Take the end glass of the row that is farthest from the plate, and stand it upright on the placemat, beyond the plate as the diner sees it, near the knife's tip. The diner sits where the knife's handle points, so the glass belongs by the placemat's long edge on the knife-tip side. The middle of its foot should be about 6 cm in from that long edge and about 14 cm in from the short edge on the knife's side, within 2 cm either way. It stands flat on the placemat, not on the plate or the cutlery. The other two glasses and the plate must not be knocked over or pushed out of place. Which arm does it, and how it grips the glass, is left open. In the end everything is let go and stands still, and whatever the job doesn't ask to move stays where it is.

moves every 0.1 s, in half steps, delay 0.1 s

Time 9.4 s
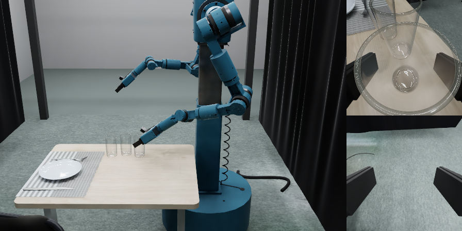C520 R404669849427568504506501600072e535629850 L452698693427561530538501592071e575629645 E500554

L500500500500500500493
L500500500498500500493
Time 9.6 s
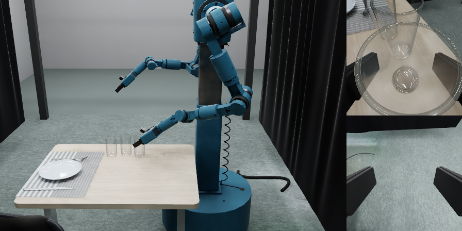C520 R404669849427568504506501600072e535629850 L451698693427561530538500593068e575629645 E500554

L500500500500500500493
L500500500500500500493
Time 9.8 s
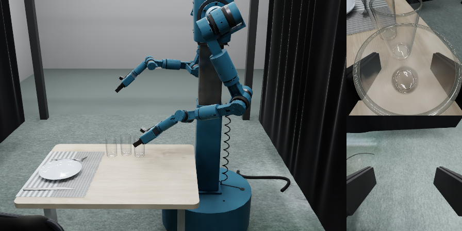C520 R404669849427568504506501600072e535629850 L451698693427561530538500593064e575629645 E500554

L500500500500500500495
L500500500500500500495
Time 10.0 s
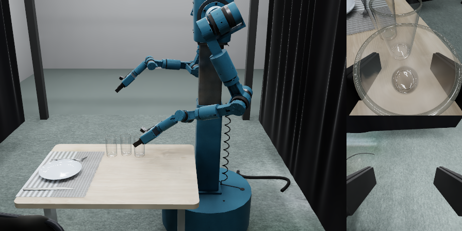C520 R404669849427568504506501600072e535629850 L451698693427561530538500593064e575629645 E500554

L500500500500500500506
hold
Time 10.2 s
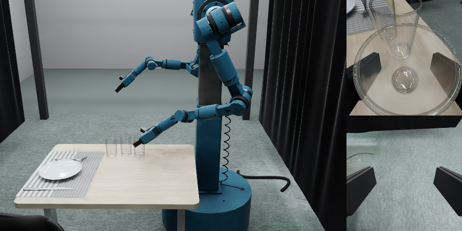C520 R404669849427568504506501600072e535629850 L451698693427561530538500593064e575629645 E500554

hold
hold
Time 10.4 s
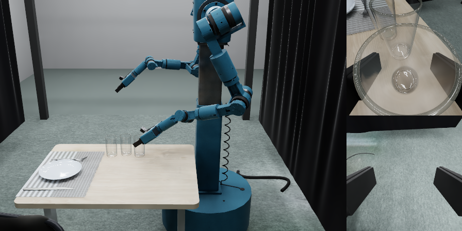C520 R404669849427568504506501600072e535629850 L451698693427561530538500593064e575629645 E500554

L500486494500496500500
L500472488500494500500
L499456466500490500500
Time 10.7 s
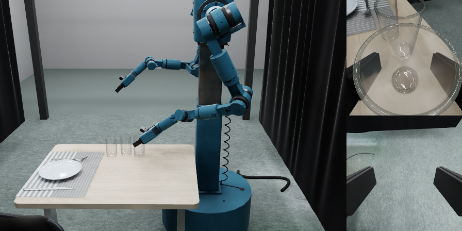C520 R404669849427568504506501600072e535629850 L451696692426561528536500593064e575629645 E500554

L499446446500486500500
L499446436500484500500
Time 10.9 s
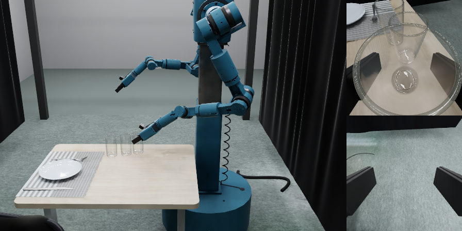C520 R404669849427568504506501600072e535629850 L450690688425561525532501595064e577628644 E500554

L498448432500484500500
L496450432500484500500
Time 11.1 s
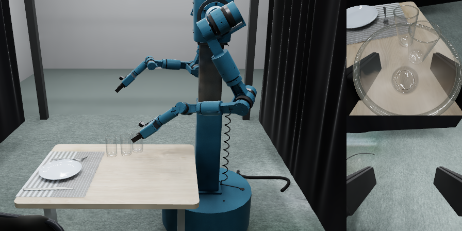C520 R404669849427568504506501600072e535629850 L450685681424561520527501596064e579628642 E500554

L496452430500484500500
L499472460500492500500e505496476
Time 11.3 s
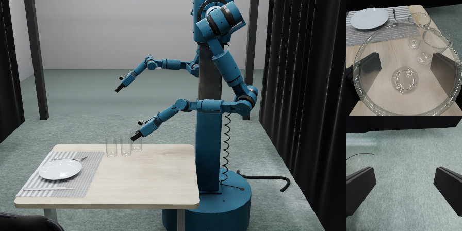C520 R404669849427568504506501600072e535629850 L450680673423562516521501598064e580627640 E500554

L500492490e500500482
hold
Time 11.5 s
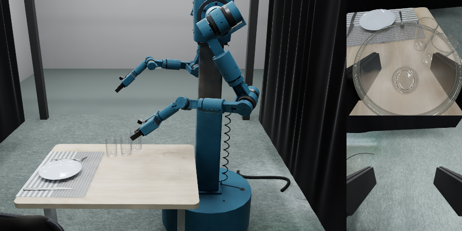C520 R404669849427568504506501600072e535629850 L450678670423562514518501598064e581627638 E500554

hold
hold
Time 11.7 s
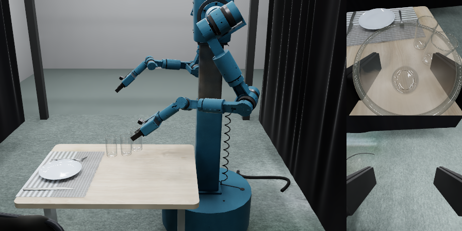C520 R404669849427568504506501600072e535629850 L450678670423562514518501598064e581627637 E500554

L490506496e492502498
L464520485498498502500e468510495
L429536468496496502500e434518490
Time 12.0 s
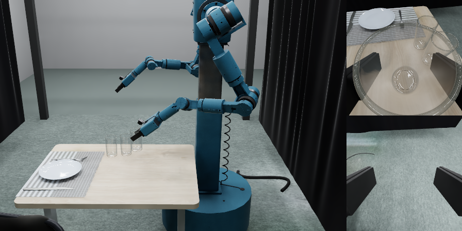C520 R404669848427568504506501600072e535629850 L449679669423562514518500598064e579627637 E500554

L397544446494492500500e402522484
L370542423496488500500e378520481
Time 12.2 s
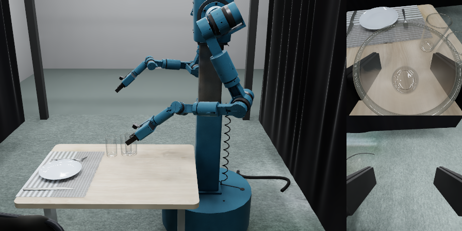C520 R404669848427568504506501600072e535629850 L441684665422562511516502599064e571629636 E500554

L352534403496484502500e364512481
L345522388498480502500e358502481
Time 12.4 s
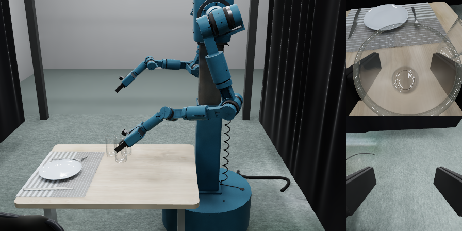C520 R404669848427568504506501600072e535629850 L427689656422563507511503599064e559631634 E500554

L349508379500478502500e360492481
L363494379502476502500e372484481
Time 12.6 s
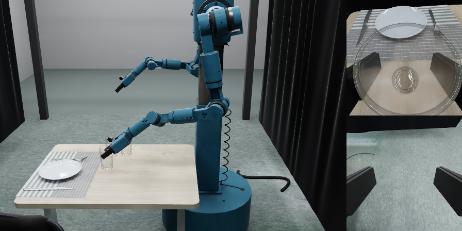C520 R404669848427568504506501600072e535629850 L411692644422563500503504600064e544631632 E500554

L386484395504478502500e390478485
L414480418506484502500e418480488
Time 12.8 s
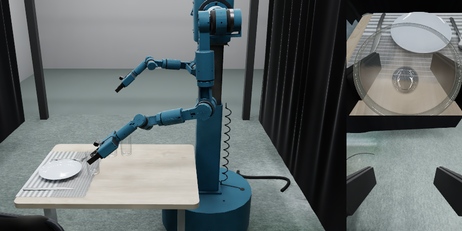C520 R404669849427568504506501600072e535629850 L398692632422562494495503600064e531629630 E500554

L449484449504490502500e452486493
L480492480e482494496
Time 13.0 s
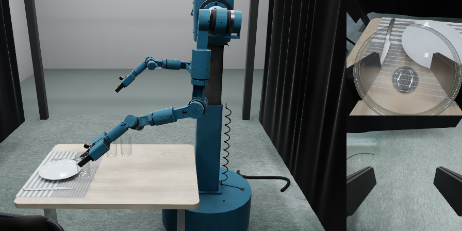C520 R405669849427568504506501600072e535629850 L390690625422562491489500599064e524627630 E500554

L496498496
hold
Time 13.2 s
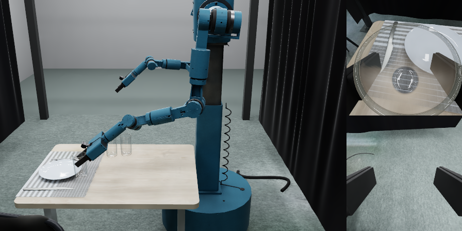C520 R405669849427568504506501600072e536629850 L389690624422562491488500599064e522627629 E500554

hold
hold
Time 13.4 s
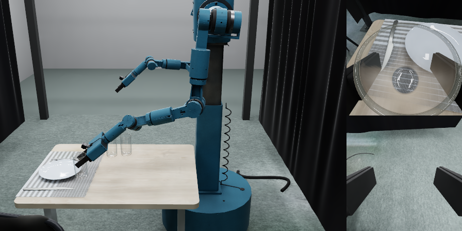C520 R405669849427568504506501600072e535629850 L389690623422562491488500599064e522627629 E500554

hold
L494504502
L492510504
L490510504
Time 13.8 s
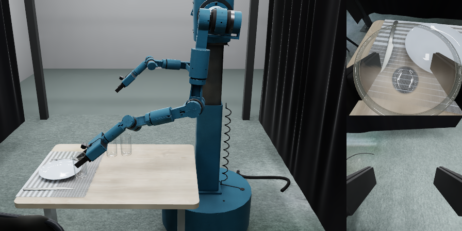C520 R405669849427568504506501600072e535629850 L388691623422562491489501599064e521627629 E500554

L494506504
L498506502
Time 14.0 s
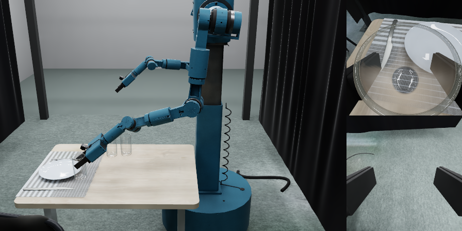C520 R405669849427568504506501600072e535629850 L388692624422562491489501599064e520626631 E500554

L500510500
L500512498
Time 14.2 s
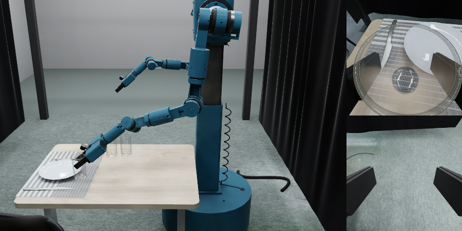C520 R405669849427568504506501600072e535629850 L387693624422562491489501599064e520626631 E500554

L500510500
L500508500
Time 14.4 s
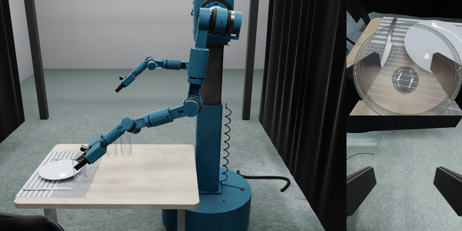C520 R405669849427568504506501600072e535629850 L388694624422562491489501599064e520626632 E500554

L498508500
L500506500
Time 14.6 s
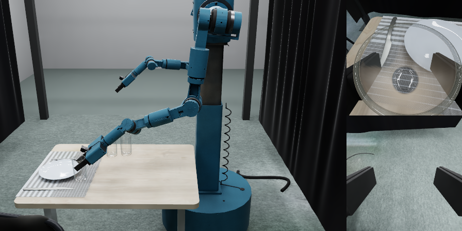C520 R405669849427568504506501600072e535629850 L388695624422562491489501599064e519626632 E500554

L500504500
L500506500
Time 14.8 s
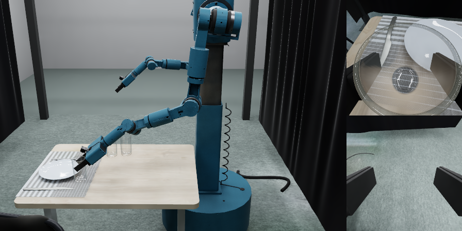C520 R405669849427568504506501600072e535629850 L387695624422562491489501599064e519626633 E500554

L500506500
L500506500
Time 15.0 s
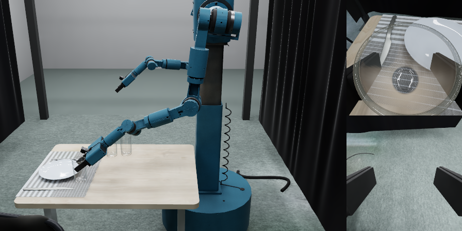C520 R405669849427568504506501600072e535629850 L388696624422562491489501599064e519626633 E500554

L500504500
L500504500
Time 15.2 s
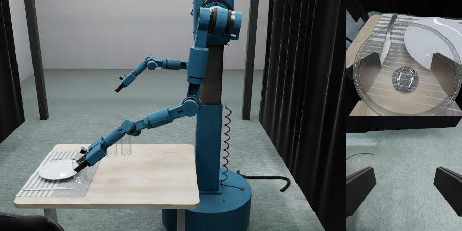C520 R405669849427568504506501600072e535629850 L388697624422562491489501599064e519626634 E500554

L500506500
L498504500
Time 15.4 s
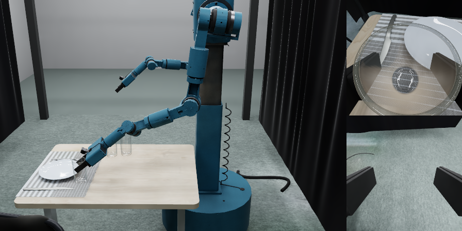C520 R405669849427568504506501600072e535629850 L387697624422562491489501599064e519626634 E500554

L498504500
L500504500
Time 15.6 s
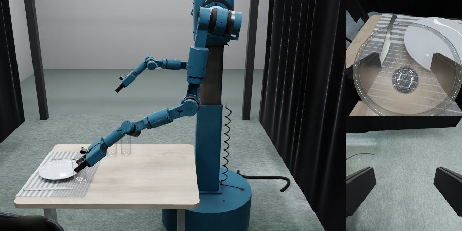C520 R405669849427568504506501600072e535629850 L387697624422562491489500599064e518626635 E500554

L500504500
L500504500
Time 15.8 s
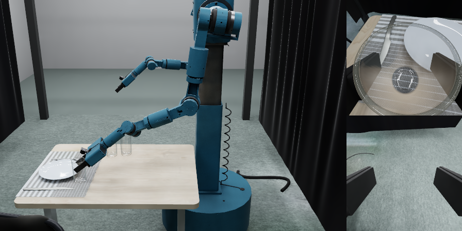C520 R405669849427568504506501600072e535629850 L387697624421561491489500599064e518626635 E500554

L500504500
hold
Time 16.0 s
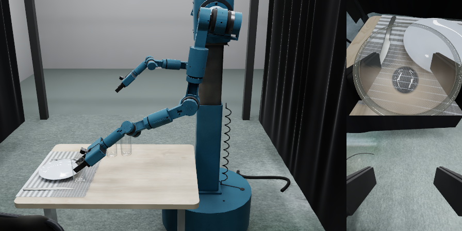C520 R405669849427568504506501600072e535629850 L386697624421561491489500599064e518626635 E500554

hold
hold
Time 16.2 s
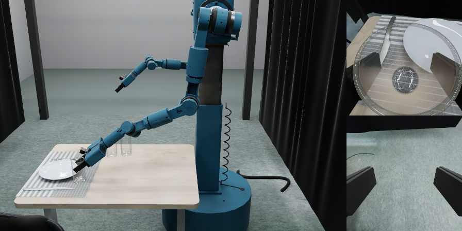C520 R405669849427568504506501600072e535629850 L386697624421561491489500599064e518626635 E500554

hold
L502500500500500502514
L502500500500500502509
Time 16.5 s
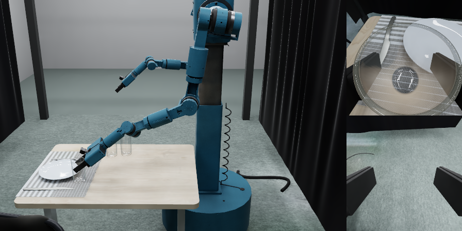C520 R405669849427568504506501600072e535629850 L386697624421561491489500599065e518626635 E500554

L500502500500500500505
hold
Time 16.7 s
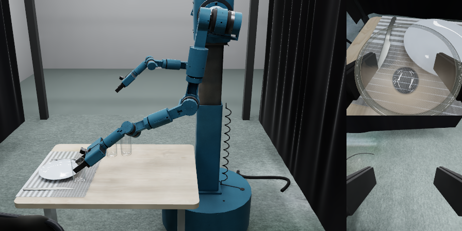C520 R405669849427568504506501600072e535629850 L386697624421561491489500599072e518626636 E500554

hold
hold
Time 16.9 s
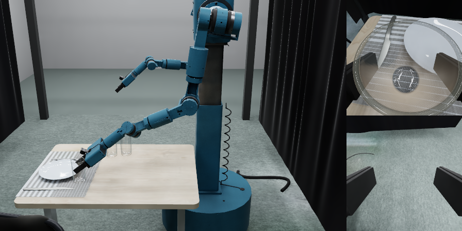C520 R405669849427568504506501600072e536629850 L387697624421561491489500599072e518626636 E500554

L516488502
L532476503
L558458507
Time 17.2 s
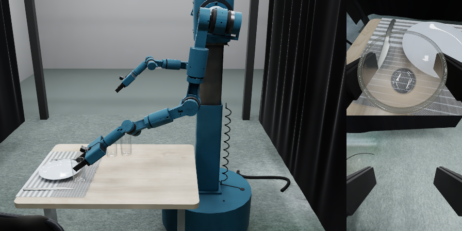C520 R405669849427568504506501600072e536629850 L387694625420560491489499599072e521627635 E500554

L578444510
L582444512
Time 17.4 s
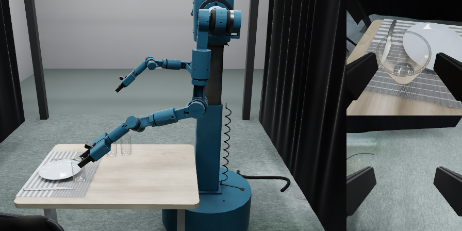C520 R405669849427568504506501600072e536629850 L394689626421560491488500599072e528629631 E500554

L578446510
L546470505
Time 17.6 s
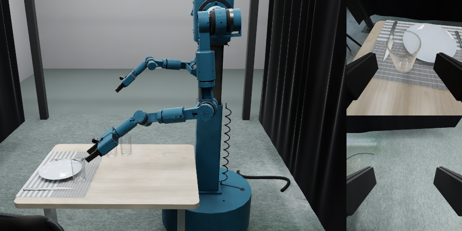C520 R405669849427568504506501600072e536629850 L402683627421560491488500599072e537630628 E500554

L514494502
hold
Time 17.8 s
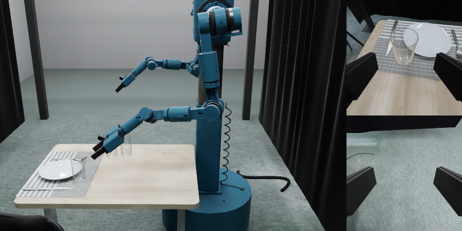C520 R404669849427568504506501600072e535629850 L407681627421560491488499599072e543630627 E500554

hold
hold
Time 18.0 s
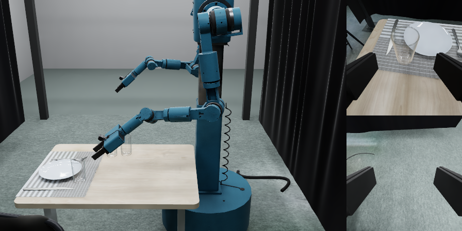C520 R404669849427568504506501600072e535629850 L408682627421561491488500599072e543630627 E500554

hold
hold
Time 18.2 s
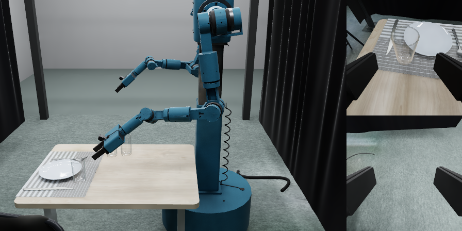C520 R404669849427568504506501600072e535629850 L408682627421561491488500599072e543630627 E500554

hold
hold
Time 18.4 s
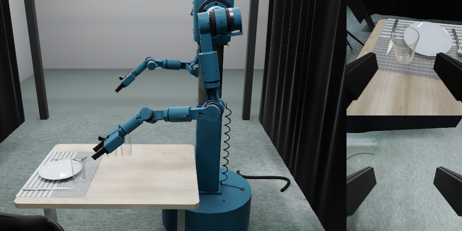C520 R404669849427568504506501600072e535629850 L408682627421561491488500599072e543630627 E500554

hold
hold
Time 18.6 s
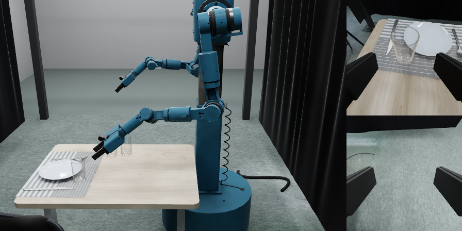C520 R404669849427568504506501600072e535629850 L408682627421561491488500599072e543630627 E500554

hold
hold
